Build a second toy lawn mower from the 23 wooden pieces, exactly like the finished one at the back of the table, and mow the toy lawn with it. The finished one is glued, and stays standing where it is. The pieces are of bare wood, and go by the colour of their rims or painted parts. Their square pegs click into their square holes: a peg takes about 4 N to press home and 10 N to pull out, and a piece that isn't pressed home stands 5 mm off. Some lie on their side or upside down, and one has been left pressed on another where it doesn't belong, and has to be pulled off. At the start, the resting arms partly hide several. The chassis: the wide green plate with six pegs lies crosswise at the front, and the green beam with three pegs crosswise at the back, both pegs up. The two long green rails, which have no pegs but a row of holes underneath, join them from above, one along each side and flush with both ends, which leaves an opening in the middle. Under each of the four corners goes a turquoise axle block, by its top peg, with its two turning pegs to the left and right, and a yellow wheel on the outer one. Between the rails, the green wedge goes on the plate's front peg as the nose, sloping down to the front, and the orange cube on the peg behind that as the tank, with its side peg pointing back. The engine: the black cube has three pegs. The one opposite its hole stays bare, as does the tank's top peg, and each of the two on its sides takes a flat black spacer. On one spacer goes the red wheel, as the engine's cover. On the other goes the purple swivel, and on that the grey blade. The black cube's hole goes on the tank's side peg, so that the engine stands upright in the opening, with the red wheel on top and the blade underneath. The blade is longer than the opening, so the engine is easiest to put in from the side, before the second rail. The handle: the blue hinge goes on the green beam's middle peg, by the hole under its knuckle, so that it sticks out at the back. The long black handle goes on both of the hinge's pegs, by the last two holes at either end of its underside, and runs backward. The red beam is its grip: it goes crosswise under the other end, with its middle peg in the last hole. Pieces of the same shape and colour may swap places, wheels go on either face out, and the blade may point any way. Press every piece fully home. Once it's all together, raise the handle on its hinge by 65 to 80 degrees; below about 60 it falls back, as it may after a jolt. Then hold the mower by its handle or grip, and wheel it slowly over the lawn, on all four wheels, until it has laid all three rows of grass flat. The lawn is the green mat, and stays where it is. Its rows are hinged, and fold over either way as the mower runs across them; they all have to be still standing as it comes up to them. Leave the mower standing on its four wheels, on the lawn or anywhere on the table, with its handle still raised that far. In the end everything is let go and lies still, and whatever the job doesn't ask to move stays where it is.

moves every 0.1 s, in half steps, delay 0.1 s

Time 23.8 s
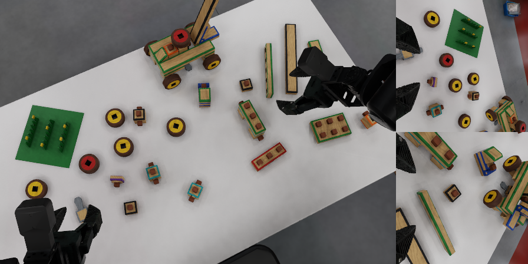C572 R557735353453583530534486593079e626640271 L435698275493579561600501510048e414674174

R602510415494432451500
R608504427489442446500
R609504437488450443500
R588502456488462449500
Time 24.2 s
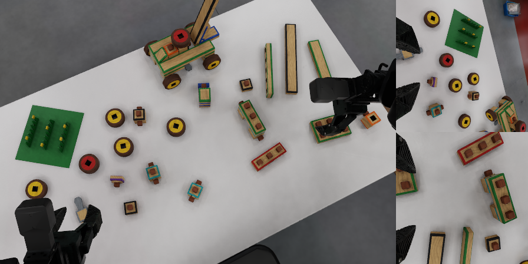C572 R580736338481598507485490598079e630633269 L435698275493579561600501510048e414674174

R570504470487474455500
R530502487494486476500
R500502498499496496500
R498500501
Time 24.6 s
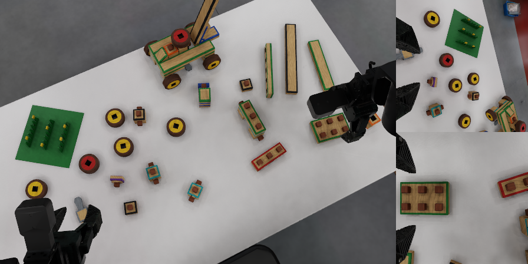C572 R589737334500600501472499596079e629634270 L435698275493579561600501510048e414674174

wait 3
R500520498
R501540496
R502554492
R501558494
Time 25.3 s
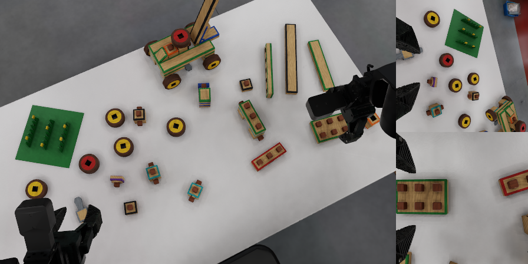C572 R589743334500600501473499596079e628636270 L435698275493579561600501510048e414674174

R501544496
R501532494
R501516496
R503510497
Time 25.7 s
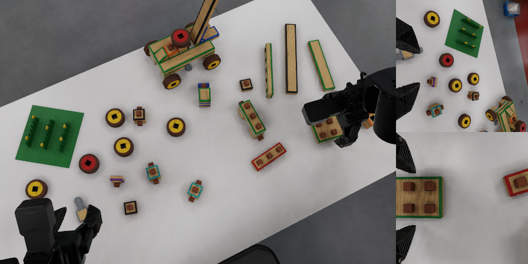C572 R588749334500600501473499596079e626639271 L435698275493579561600501510048e414674174

R502506499500500502460
R502504499500500502460
R503502497498500500460
R502502500500500498460
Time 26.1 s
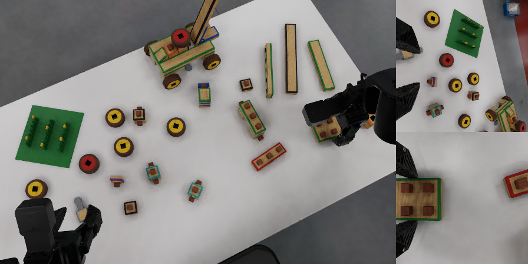C572 R589750334499600500473499596063e626640271 L435698275493579561600501510048e414674174

R500502500500500500460
R500502500500500500460
hold
hold
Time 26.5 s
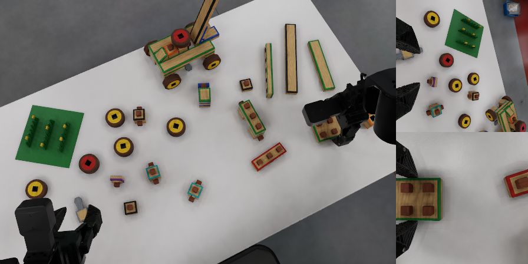C572 R589750334499600501473499596063e626639271 L435698275493579561600501510048e414674174

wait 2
R493466496500494500490
R487434495500490500490
R445424488502478500490
R407436476502466500490
R369454462501460502490
